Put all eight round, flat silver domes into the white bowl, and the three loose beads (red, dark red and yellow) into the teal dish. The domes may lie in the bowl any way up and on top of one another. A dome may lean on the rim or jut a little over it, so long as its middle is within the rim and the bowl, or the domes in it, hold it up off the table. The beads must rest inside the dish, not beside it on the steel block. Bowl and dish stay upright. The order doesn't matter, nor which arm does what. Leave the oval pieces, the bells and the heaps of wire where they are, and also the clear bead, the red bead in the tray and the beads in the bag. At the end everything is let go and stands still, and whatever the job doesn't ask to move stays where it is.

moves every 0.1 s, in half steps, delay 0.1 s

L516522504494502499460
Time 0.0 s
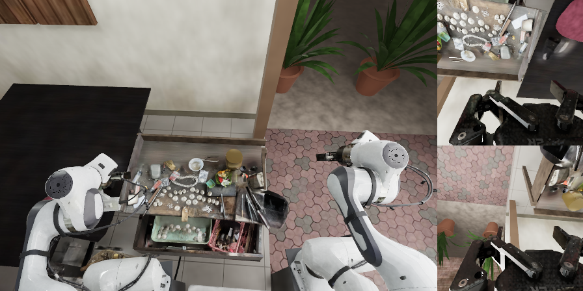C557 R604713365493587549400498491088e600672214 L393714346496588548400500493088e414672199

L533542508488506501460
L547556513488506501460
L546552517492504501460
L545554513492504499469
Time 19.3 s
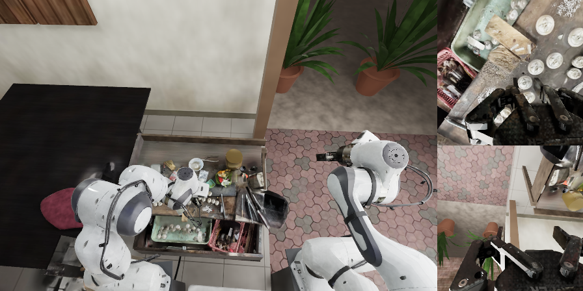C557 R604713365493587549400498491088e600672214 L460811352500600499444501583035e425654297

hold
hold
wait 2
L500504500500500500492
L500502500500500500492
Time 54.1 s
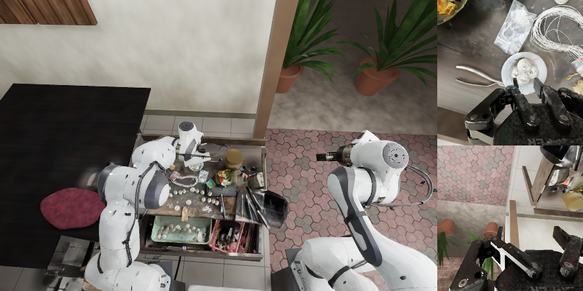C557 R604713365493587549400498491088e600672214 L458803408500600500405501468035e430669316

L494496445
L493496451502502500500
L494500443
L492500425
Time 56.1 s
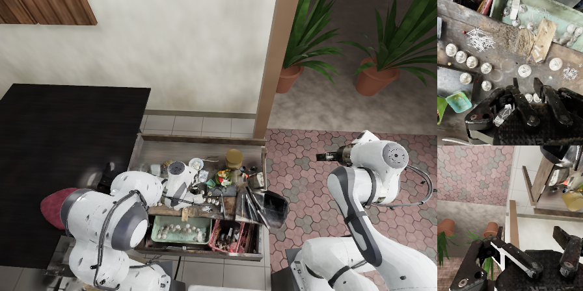C557 R604713365493587549400498491088e600672214 L452803355500600500403500474035e424650287

L499514492
L499514492
L499514492
L499512492
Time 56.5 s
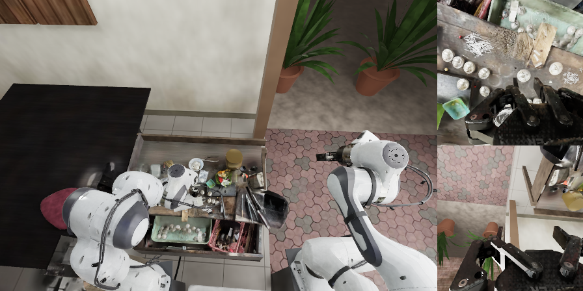C557 R604713365493587549400498491088e600672214 L452805353500600500403500475035e425650288

L501510494500502500500
L500506498
hold
hold
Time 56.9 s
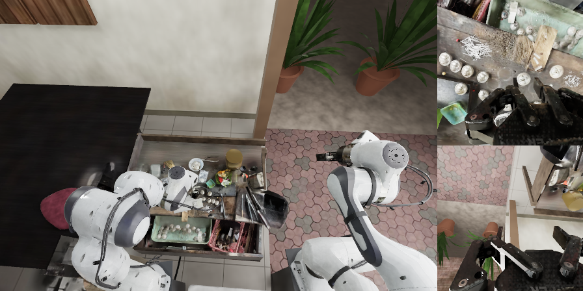C557 R604713365493587549400498491088e600672214 L452807352500600500403500476035e425651290

hold
L500508500
L500514500
L500518502
L500512502
L500508502
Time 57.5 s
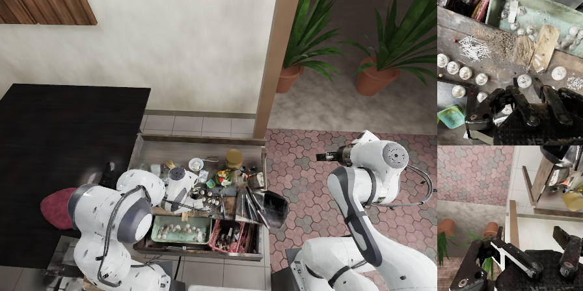C557 R604713365493587549400498491088e600672214 L452809352500600500403500476035e426652292

L500508500
L500508500
L500506502
hold
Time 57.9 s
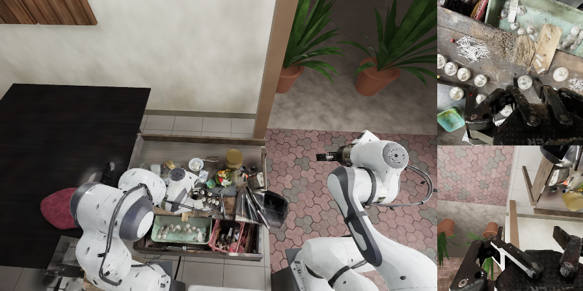C557 R604713365493587549400498491088e600672214 L452811352500600500403500476035e426653293

L500502500
hold
hold
L500500500500500500496
hold
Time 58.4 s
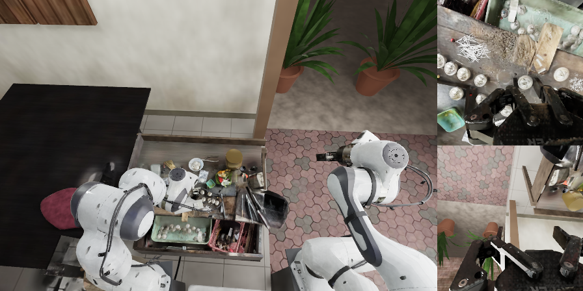C557 R604713365493587549400498491088e600672214 L452811352500600500403500476035e426653294

L500502500
hold
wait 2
L500502500500500500492
L500502500500500500492
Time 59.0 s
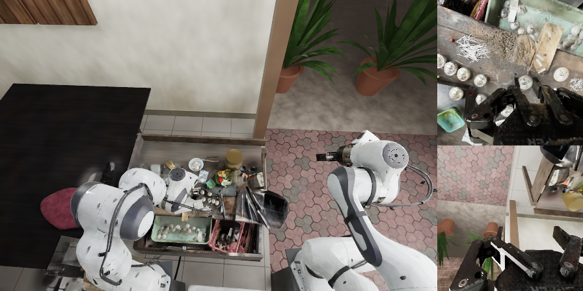C557 R604713365493587549400498491088e600672214 L452811352500600500403500476030e426653294

L500502500500500500494
L498502500500500500495
L498502500500500500495
L498502500500500500495
L500488500
L500474500
L501452524500494500490
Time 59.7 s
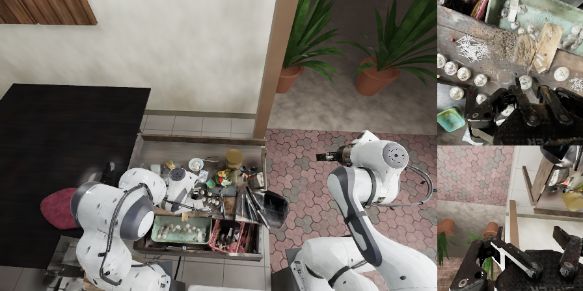C557 R604713365493587549400498491088e600672214 L452810352500600500403500476027e426652293

L503440545500490500490
L505462565498490500490
L507488567498492500490
L508504569498492500490
